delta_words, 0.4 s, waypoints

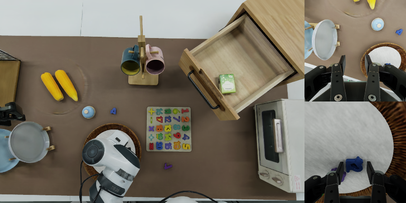R -159 822 -130, 3 98 -17, 99 -1 13, 48. L -423 507 18, -1 99 -10, 94 4 34, 40. Camera 859, 0 99 15, 100 0 0

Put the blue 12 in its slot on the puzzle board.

R left 2 down 5 tipleft 1 close 1 L open 1
